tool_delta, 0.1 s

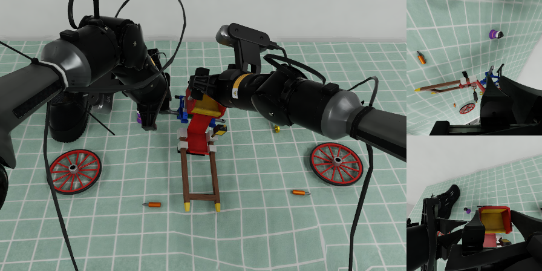R 18 426 468, -41 59 70, 89 43 16, 72. L -73 438 435, 21 91 37, 0 -38 92, 18. Camera 577, 0 77 63, 100 -1 0

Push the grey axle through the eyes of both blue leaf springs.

R499501500500500500460 L500501499499500499499
